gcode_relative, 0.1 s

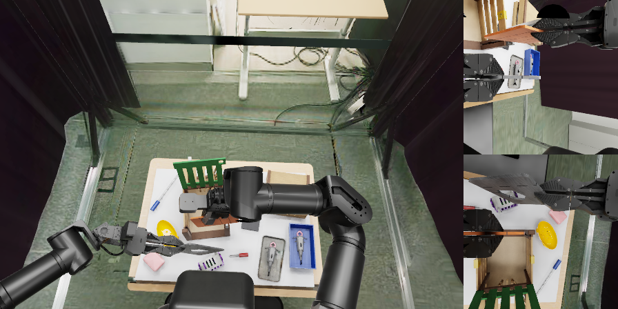R 340 56 312, -1 31 -95, 99 14 4, 5. L 245 138 276, 0 -89 -46, -100 0 0, 5. Camera 65 -44 1292, 47 2 -88, 4 -100 0

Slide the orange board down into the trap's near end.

T1 G91 G1 X3.4 Y6.6 Z1.2 A-0.3 B0.2 C0.0 S0.0
T2 G91 G1 X0.0 Y0.0 Z0.0 A0.0 B0.0 C0.0 S0.0
